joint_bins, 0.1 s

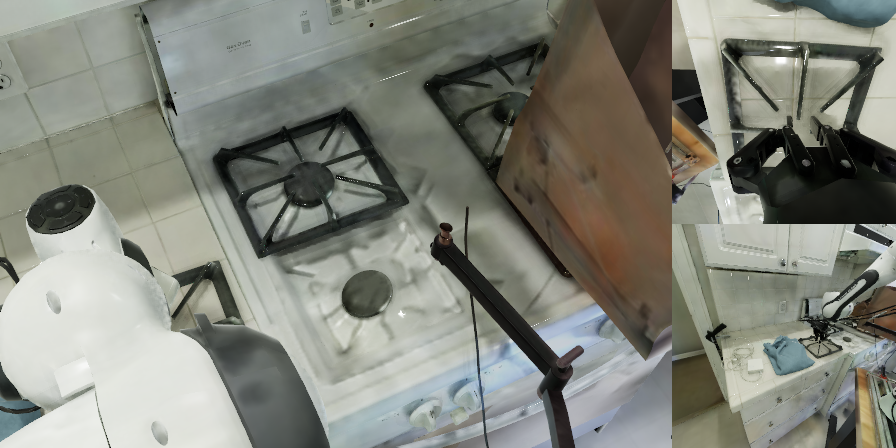R joints -20 8 -9 -139 0 148 94, 239 437 40, 2 0 -100, 51 86 2, 29. Camera 19 -39 1013, 46 31 -83, 56 -83 0

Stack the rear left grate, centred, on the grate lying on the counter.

128 128 128 128 128 128 128 87
